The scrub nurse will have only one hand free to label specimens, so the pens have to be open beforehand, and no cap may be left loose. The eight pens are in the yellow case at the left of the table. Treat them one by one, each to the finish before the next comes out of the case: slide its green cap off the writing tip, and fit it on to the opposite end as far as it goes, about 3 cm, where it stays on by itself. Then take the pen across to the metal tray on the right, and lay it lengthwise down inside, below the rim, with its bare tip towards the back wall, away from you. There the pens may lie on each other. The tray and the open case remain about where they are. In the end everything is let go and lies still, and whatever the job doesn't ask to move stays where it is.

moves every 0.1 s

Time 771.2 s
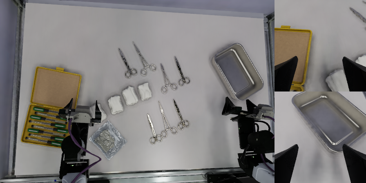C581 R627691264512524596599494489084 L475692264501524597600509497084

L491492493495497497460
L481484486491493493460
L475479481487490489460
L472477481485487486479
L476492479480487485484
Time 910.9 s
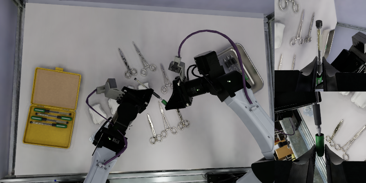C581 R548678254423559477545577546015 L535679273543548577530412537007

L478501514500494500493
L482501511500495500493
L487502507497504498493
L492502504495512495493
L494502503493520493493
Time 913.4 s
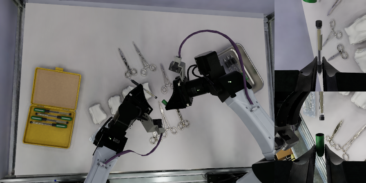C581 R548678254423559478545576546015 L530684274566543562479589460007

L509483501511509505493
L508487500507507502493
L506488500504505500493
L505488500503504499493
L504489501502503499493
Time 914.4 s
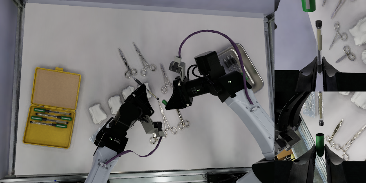C581 R548678254423559478545576546015 L532683274569541560473591468007

L501491502
L500494501
L499497500
hold
L499502500
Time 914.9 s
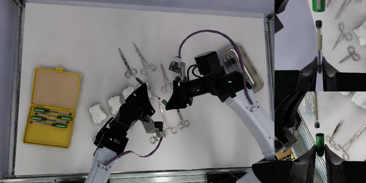C581 R548678254423559478545576546015 L533680274569540560474592470007

L499502500
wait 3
L500501501
L502500501
L503500502
L503501502
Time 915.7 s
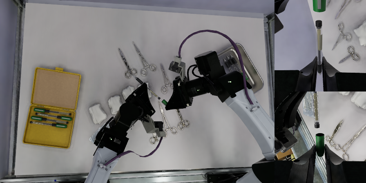C581 R548678254423559478545576546014 L533680275569540560474592470007

L503502501
L502504500
L502505500
L501505500
L501505500
L501505500
L500505501
L499505501
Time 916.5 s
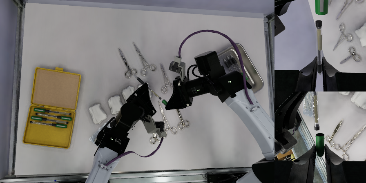C581 R548678254423559478545576546014 L534680274569540560473592470007

L499504501
L499502501
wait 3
L506500497500502499493
L512500493500504499493
L516500490500505499493
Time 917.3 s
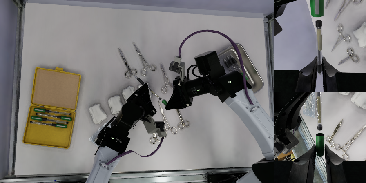C581 R548678254423559478545576546015 L534681274569541560473591469007

L518499488500506499493
R498499503501500501490 L520498484500505498493
R497498505502500502490 L523499478498505497493
R494497508503500504490 L528500471497506496493
R492495511505500505490 L533499465496509495493
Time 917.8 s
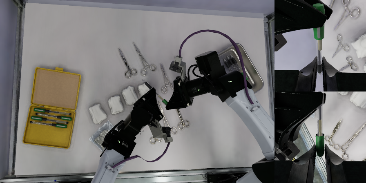C581 R549678254423560478546576546015 L542681269572541556472591470007

R492495511505500506490 L526499470497508496493
R490494512506499507490 L522499471497510496493
R488493514507499508490 L527498466497514495493
R486493515507499508490 L530498463496516495493
R486493515508499508490 L530498462496517494493
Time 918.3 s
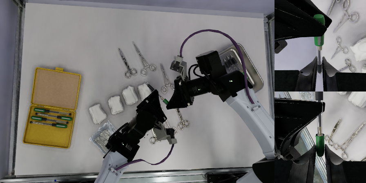C581 R549678254423560478547576545015 L544681268571541558473591468007

R485492516508499509490 L533498459496519494493
R484492518509499510490 L534498457496520494493
R483492518510499510490 L536497455496521494493
R482492519510498510490 L538497453496523493493
R482491520511498511490 L540497451495524493493
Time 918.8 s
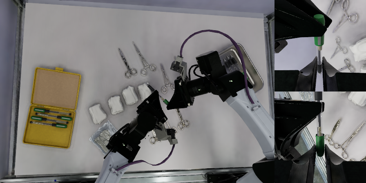C581 R550678254423560478547576544015 L544681268570541558473591468007

R481490522512498511490 L541497450495525493493
R480490522512499512490 L542496449495525493493
R480490523512499512490 L542496449495525493493
R480490523512498512490 L541496450495525493493
R480489523513498512490 L541496450495525492493
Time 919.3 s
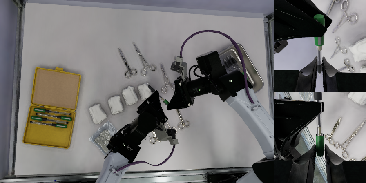C581 R550678254423560478547577544015 L544682268570541558473591468007

R480489523513498512490 L541496450495526492493
R480489524513498512490 L541496450495526492493
R480489524513498512490 L541496450495526492493
R480489524513498512490 L541496450495526493493
R480489524513498512490 L541496450495526493493
R483491519511498510490 L530496461497519494493
R486492514508498508490 L518496472498513495493
R487493512507498507490 L515496476499511496493
R490494508505498505490 L504497486500505498493
R493496503503498502490 L494497497501499499493
R494497501502498501490 L490497501502497500493
R494497501502498502490 L491497500502497500519
R494497501502498502490 L491497500502498500519
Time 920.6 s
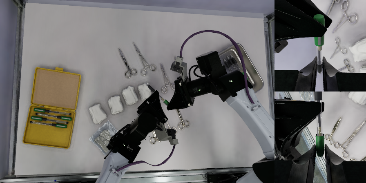C581 R550678254423560477547577544015 L544682268570541559473591468015

R494497501502498502490 L493497498502498499517
R494497502502499502490 L494497497
R495497502502499502490 L495497497
R495497502 L494498497
R496497501 L494498497
